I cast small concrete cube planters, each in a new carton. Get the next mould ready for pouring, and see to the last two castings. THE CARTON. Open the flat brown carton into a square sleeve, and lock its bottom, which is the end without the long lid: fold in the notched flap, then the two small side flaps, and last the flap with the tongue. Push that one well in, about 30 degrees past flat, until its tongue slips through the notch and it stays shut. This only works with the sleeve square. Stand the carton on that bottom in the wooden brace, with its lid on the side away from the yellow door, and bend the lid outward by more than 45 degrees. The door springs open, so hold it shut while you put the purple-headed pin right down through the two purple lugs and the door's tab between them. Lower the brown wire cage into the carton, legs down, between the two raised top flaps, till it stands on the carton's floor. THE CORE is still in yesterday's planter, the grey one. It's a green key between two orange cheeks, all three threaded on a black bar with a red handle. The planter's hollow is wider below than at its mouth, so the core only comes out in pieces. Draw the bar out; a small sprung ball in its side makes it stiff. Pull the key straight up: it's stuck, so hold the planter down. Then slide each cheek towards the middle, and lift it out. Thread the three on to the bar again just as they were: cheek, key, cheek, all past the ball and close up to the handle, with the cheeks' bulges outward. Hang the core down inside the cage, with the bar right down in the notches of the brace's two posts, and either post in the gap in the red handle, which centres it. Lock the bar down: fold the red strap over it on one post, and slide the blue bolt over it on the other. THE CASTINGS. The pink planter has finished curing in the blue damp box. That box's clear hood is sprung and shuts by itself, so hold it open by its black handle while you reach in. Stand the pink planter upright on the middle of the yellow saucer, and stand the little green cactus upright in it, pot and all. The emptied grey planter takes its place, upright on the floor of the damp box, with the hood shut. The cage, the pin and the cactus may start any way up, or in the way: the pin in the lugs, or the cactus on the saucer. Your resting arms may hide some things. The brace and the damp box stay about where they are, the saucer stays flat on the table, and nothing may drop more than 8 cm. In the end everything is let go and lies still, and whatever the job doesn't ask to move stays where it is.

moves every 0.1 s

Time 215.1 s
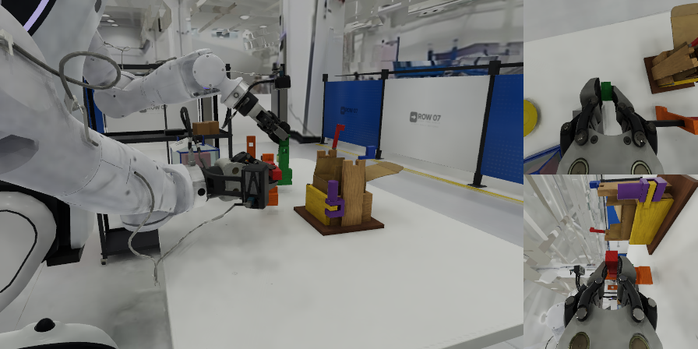C514 R507540417583498555500600503018e442501314 L520532471577564503505499400015e399506499

L491499469
L482500470
L478501480
L479502489
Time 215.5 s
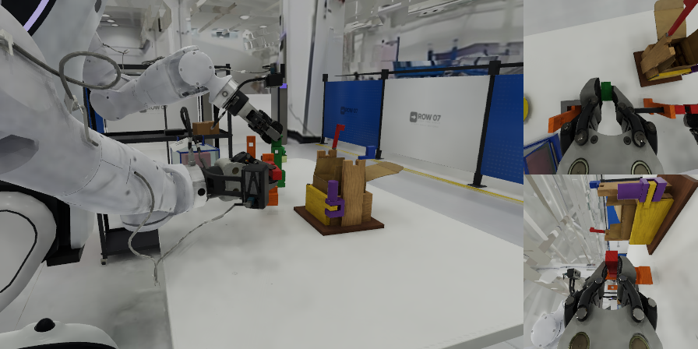C514 R507540417583498555500600503018e442501314 L514531461577563503505499400015e397507497

L482503493
L484502495e485506496
L486502497e486506495
L488502496
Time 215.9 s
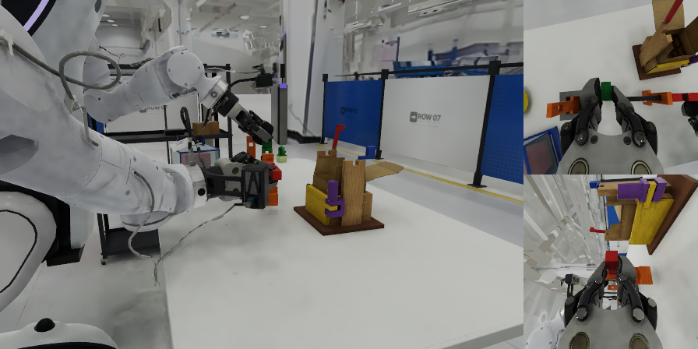C514 R507540417583498555500600503018e442501314 L508532460577563503505499400015e393509496

L491502497
L491502498
L491502498
L491502497
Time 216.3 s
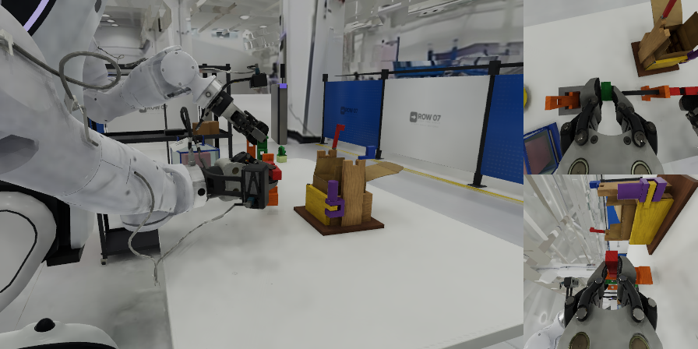C514 R507540417583498555500600503018e442501314 L505532459577563503505499400015e391509496

L493501498e491504494
L496501499e493504494
L498501499
hold
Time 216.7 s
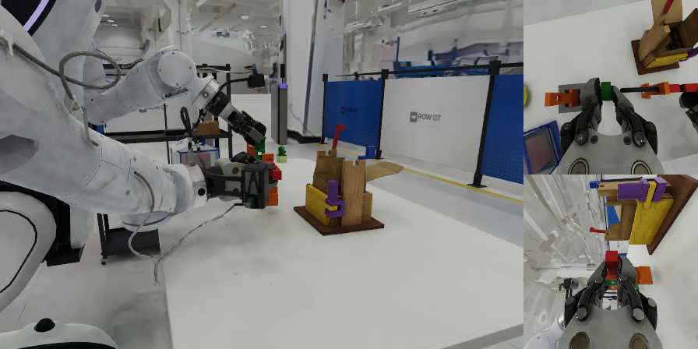C514 R507540417583498555500600503018e442501314 L504532459577564503505499400015e389510495

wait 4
R498499502
R496499504
R494498506501501500490
R495499505
